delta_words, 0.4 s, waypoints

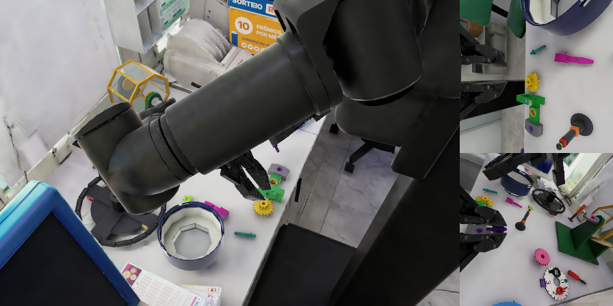R 123 763 685, -74 61 -28, 20 60 78, 12. L 75 740 501, 58 76 -29, 44 0 90, 29. Camera 847, 0 77 64, 100 0 0

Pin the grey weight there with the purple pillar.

R right 14 up 5 near 23 tipaway 14 ccw 10 tipleft 18 close 12 L right 0 tipaway 0 open 1
